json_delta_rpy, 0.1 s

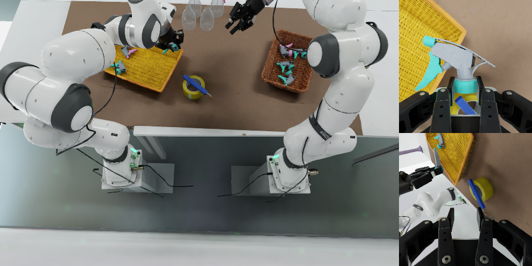R 507 -94 241, -48 70 -52, 3 -59 -81, 41. L 444 152 183, 20 -26 -95, 23 -93 30, 32. Camera -278 19 1054, 33 1 -94, 3 -100 0

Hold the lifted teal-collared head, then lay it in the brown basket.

{"right": {"position": {"x": -8.1, "y": 21.9, "z": -4.1}, "rotation": {"roll": 0.9, "pitch": 0.3, "yaw": 0.5}, "grip": 0.46}, "left": {"position": {"x": -5.3, "y": -19.4, "z": 3.0}, "rotation": {"roll": -1.7, "pitch": 0.8, "yaw": 3.8}, "grip": 0.00}}
